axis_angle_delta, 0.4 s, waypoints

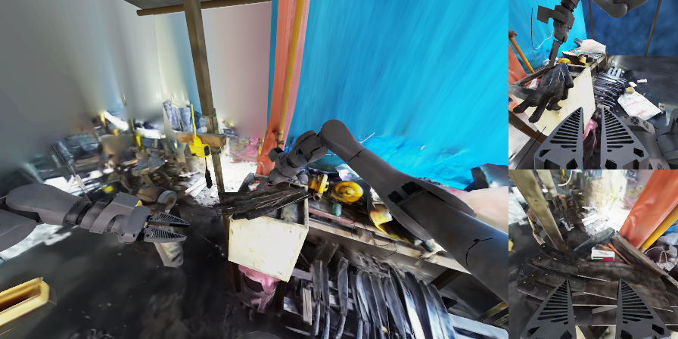R 653 -39 132, 50 33 -80, 55 -84 0, 95. L 380 263 139, 19 -82 -55, -98 -15 -13, 36. Base. Camera 57 24 563, 87 0 -50, 0 -100 0

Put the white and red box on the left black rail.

right position: 0.0 0.0 0.0; rotation: -0.02 -0.62 -0.78 0.1; gripper: 9.5
left position: 0.0 0.0 0.0
base: 2.1 -0.4 0.6
